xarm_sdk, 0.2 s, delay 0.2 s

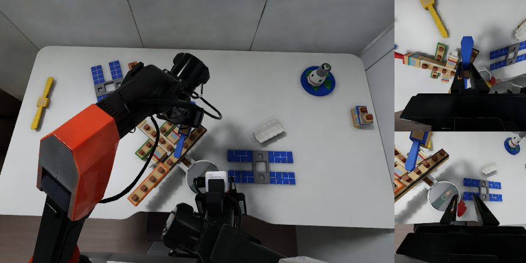R 244 -37 123, 74 -11 -66, 7 -96 25, 32. L 395 67 124, 16 -16 -97, -24 -96 12, 13. Camera 178 23 690, 32 2 -95, 8 -100 0
right.set_servo_cartesian([243.6, -37.5, 122.9, 159.0, -45.2, 19.6])
right.set_gripper_position(289)
left.set_servo_cartesian([394.5, 67.3, 124.0, 172.8, -11.3, -12.3])
left.set_gripper_position(115)

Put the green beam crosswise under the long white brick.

right.set_servo_cartesian([243.5, -37.8, 123.1, 159.2, -45.3, 19.4])
right.set_gripper_position(292)
left.set_servo_cartesian([411.5, 167.5, 110.9, 178.7, -2.4, -33.1])
left.set_gripper_position(0)
